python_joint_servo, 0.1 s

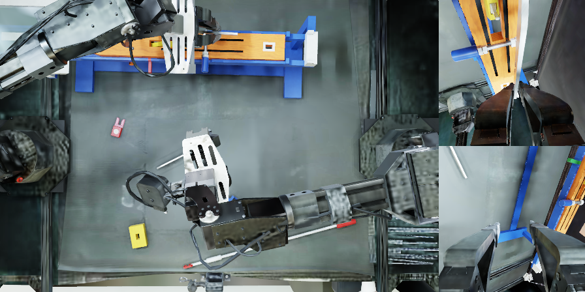R joints 10 23 -26 -33 94 -3, 28 8 228, 54 7 -84, 82 19 54, 34. L joints 28 9 -9 -3 55 -147, 231 -7 246, 21 -51 -84, 97 -2 26, 3. Camera 10 -13 839, 2 0 -100, 0 -100 0
right.servo_j([0.178, 0.409, -0.461, -0.578, 1.635, -0.056])
right.gripper.move(0.034)
left.servo_j([0.487, 0.160, -0.161, -0.054, 0.966, -2.558])
left.gripper.move(0.003)

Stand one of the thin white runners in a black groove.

right.servo_j([0.189, 0.458, -0.497, -0.700, 1.678, 0.105])
left.gripper.move(0.000)
